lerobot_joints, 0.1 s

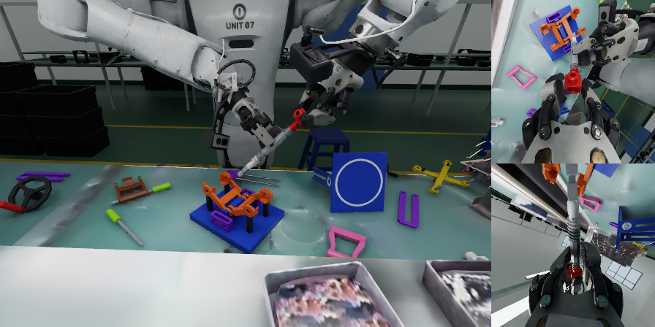R joints -167 67 149 -124 154 -51 -28, 384 74 188, 66 54 -52, -75 49 -45, 16. L joints 136 49 -131 -95 -39 -36 -51, 392 137 249, -16 -51 -84, -84 -38 39, 30. Camera 844 18 394, -87 0 -49, 0 100 0
{"right_j1.pos": -166.8, "right_j2.pos": 67.3, "right_j3.pos": 149.2, "right_j4.pos": -124.0, "right_j5.pos": 154.4, "right_j6.pos": -51.3, "right_j7.pos": -27.9, "right_grip.pos": 13, "left_j1.pos": 135.7, "left_j2.pos": 49.2, "left_j3.pos": -131.1, "left_j4.pos": -95.1, "left_j5.pos": -38.6, "left_j6.pos": -35.7, "left_j7.pos": -50.9, "left_grip.pos": 25}

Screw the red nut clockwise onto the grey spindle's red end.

{"right_j1.pos": -166.8, "right_j2.pos": 67.3, "right_j3.pos": 149.2, "right_j4.pos": -124.0, "right_j5.pos": 154.4, "right_j6.pos": -51.3, "right_j7.pos": -27.9, "right_grip.pos": 0, "left_j1.pos": 135.8, "left_j2.pos": 49.4, "left_j3.pos": -131.2, "left_j4.pos": -95.2, "left_j5.pos": -38.6, "left_j6.pos": -35.7, "left_j7.pos": -50.8, "left_grip.pos": 0}
